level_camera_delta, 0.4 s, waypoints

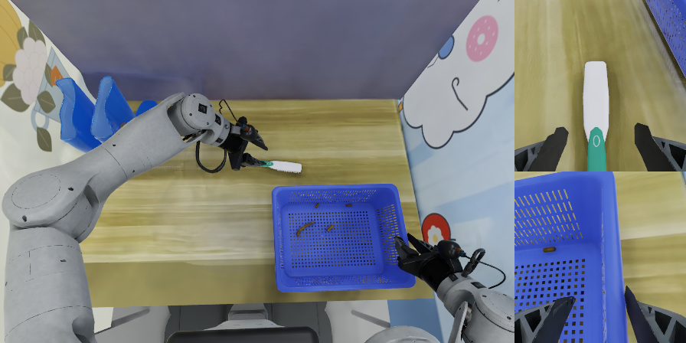R 390 748 84, -16 73 67, 98 19 2, 41. L 38 766 316, 70 72 -7, -10 0 -100, 49. Camera 856, 2 94 33, 100 -2 0

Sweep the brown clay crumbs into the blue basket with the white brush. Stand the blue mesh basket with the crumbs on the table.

R506460482500501499501 L500500500500500500501
